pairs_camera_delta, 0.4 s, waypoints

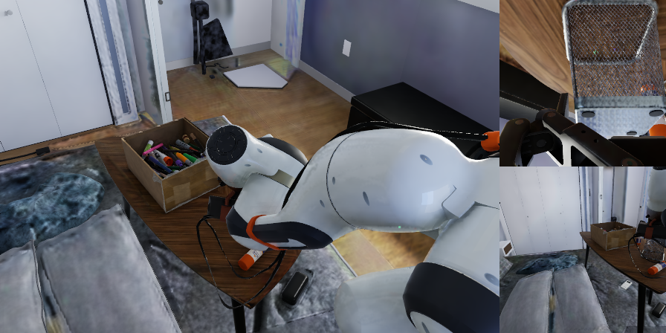R 14 55 973, 14 27 95, -97 -15 19, 88. Camera 739, 1 -78 -62

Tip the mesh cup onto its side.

position x=+0 y=+4 z=+1 rotation rx=+0.7 ry=-0.3 rz=-0.3 grip=-40
